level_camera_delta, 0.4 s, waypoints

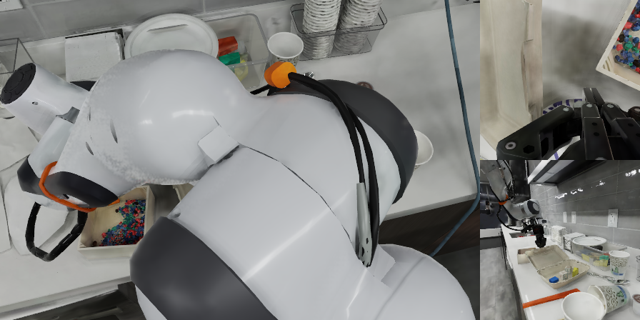R -204 738 398, 31 95 9, -86 32 -40, 4. Camera 802, 0 86 50, 100 0 0

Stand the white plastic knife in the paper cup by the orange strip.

R499414492492498497497
